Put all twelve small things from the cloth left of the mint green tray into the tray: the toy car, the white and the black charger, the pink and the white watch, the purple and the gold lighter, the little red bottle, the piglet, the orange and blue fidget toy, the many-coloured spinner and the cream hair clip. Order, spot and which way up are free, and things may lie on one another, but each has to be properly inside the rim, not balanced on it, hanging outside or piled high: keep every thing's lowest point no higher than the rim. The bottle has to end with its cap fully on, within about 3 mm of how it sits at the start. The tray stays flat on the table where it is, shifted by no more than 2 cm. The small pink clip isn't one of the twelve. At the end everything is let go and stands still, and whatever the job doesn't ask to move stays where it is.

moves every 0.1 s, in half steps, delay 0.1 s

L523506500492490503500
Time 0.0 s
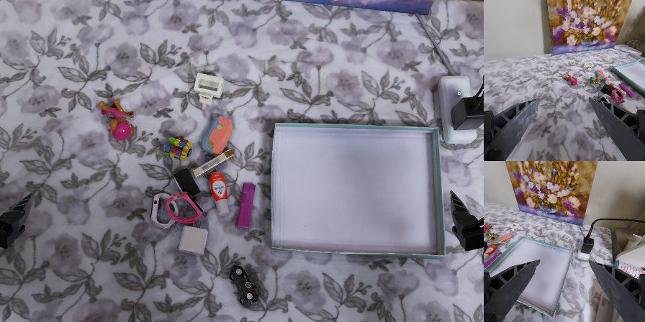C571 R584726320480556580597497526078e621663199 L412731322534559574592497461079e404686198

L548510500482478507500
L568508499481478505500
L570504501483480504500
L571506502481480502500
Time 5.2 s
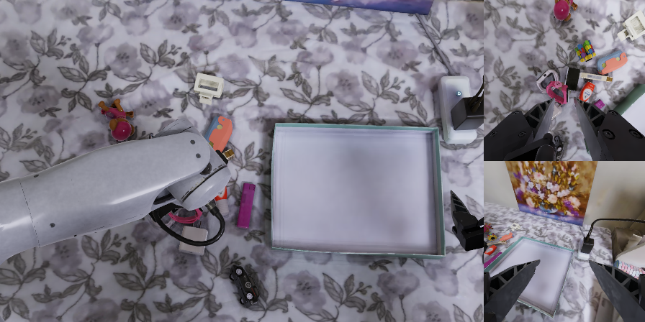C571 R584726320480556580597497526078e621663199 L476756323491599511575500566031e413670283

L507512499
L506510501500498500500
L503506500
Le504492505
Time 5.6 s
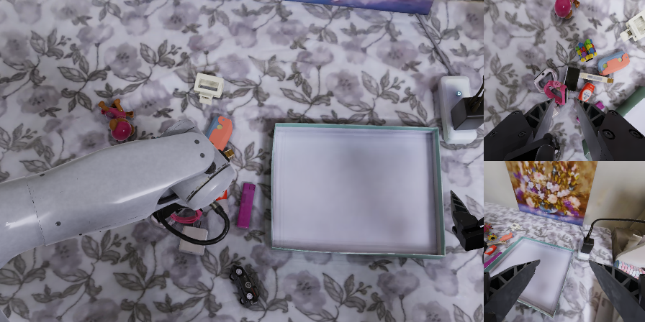C571 R584726320480556580597497526078e621663199 L477757323491599510573500568031e414671284

Le502490506
hold
hold
L502504499
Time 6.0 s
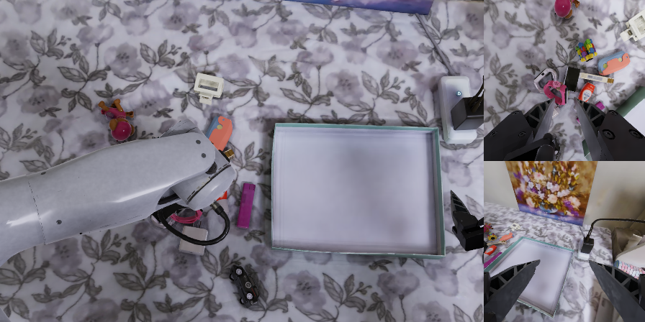C571 R584726320480556580597497526078e621663199 L477758323490599511573500568031e414670284

L502508499
L500512497
L499514498
L500514500
L500512500
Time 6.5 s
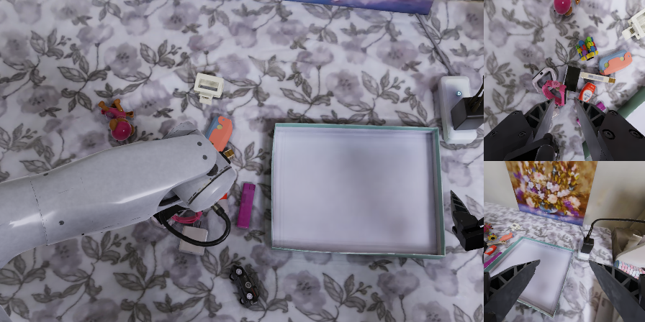C571 R584726320480556580597497526078e621663199 L477760323491599511573500568031e415671285

L499510498
L499512498
L500514497
L500514497
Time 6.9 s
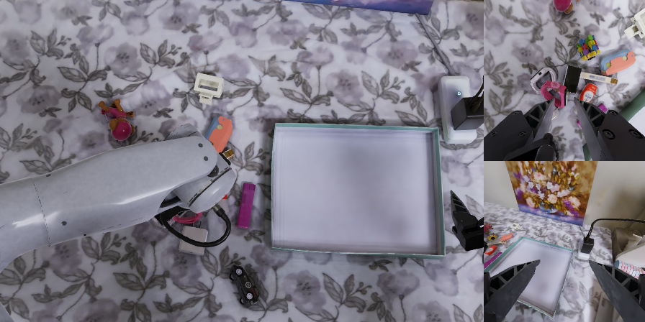C571 R584726320480556580597497526078e621663199 L477762323491599511573500568031e415672285

L499514498
L499510498
L499510498
L500512500
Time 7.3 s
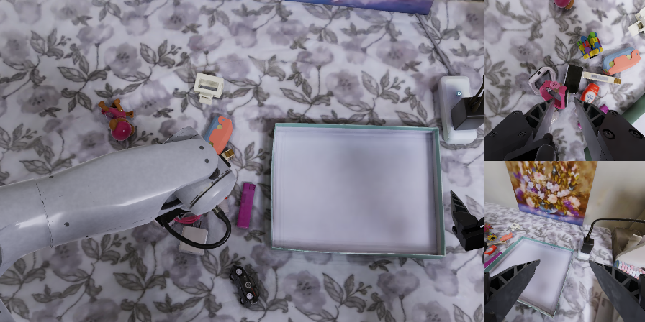C571 R584726320480556580597497526078e621663199 L477764323491599511573500568031e416673285

L499514498
L500514497
L499514498
L499510498
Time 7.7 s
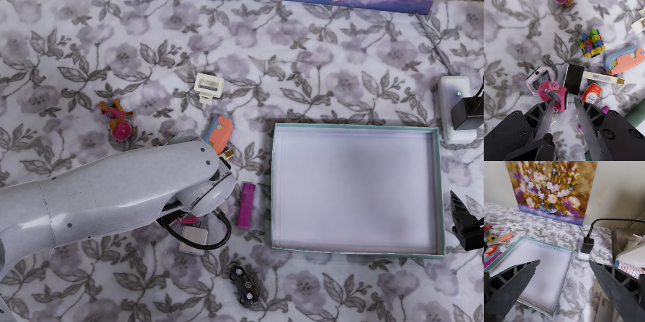C571 R584726320480556580597497526078e621663199 L477766323491599511573500568031e416674285

L499506498
hold
hold
hold
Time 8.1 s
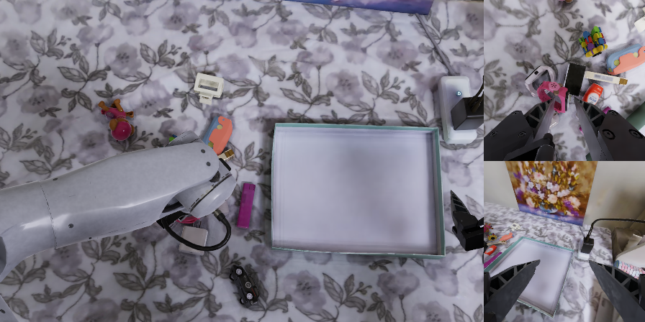C571 R584726320480556580597497526078e621663199 L477767323490599510573500568031e416674285

hold
L501500502500500500469
L501500502497500500469
L500478500499500498484
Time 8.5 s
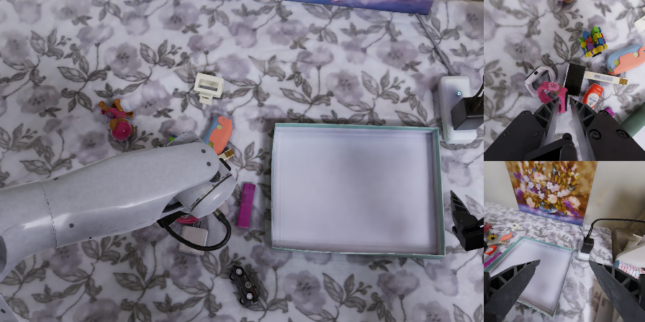C571 R584726320480556580597497526078e621663199 L477767323491599510573500568011e416674285

L498454501
L514442504
L526442507
L522464505
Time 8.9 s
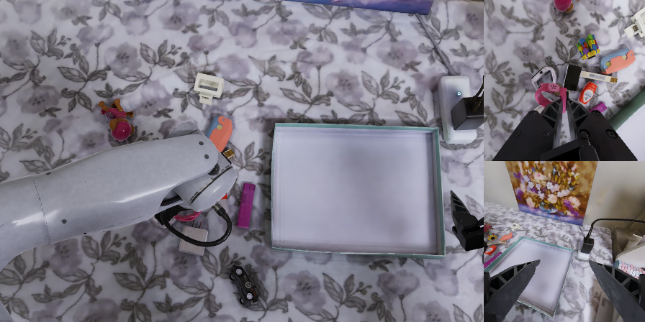C571 R584726320480556580597497526078e621663199 L478759323490599510573500568005e415671285

L508486504
hold
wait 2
L525498503498512501496
L549498507498524501496
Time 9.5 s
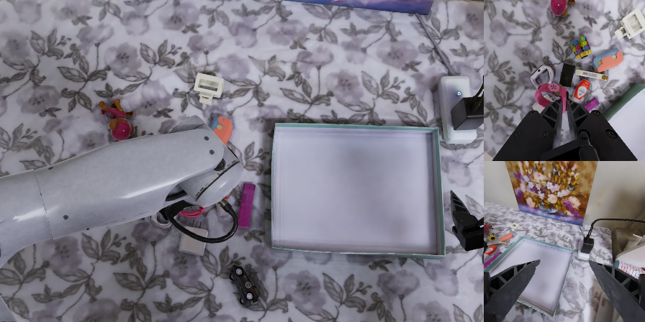C571 R584726320480556580597497526078e621663199 L481756323491599510574500567005e417670287

L562500510500530500496
L559504509501530502496
L560504508503530500496
L560502508502530499496
